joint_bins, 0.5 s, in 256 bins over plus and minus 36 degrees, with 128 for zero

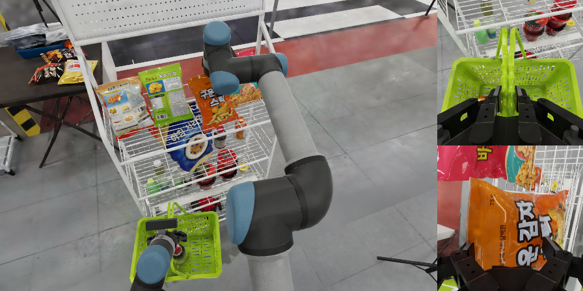R joints -188 -40 28 -103 -91 74, 912 -253 1067, 42 -8 -90, -90 -14 -41, 85. L joints -222 -67 135 -191 -74 -24, 521 47 770, 56 -15 -81, -25 -97 1, 19. Camera 149 -1 1634, 62 -22 -76, -34 -94 0

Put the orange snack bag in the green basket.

127 126 130 132 134 137 255 128 128 128 128 128 128 1
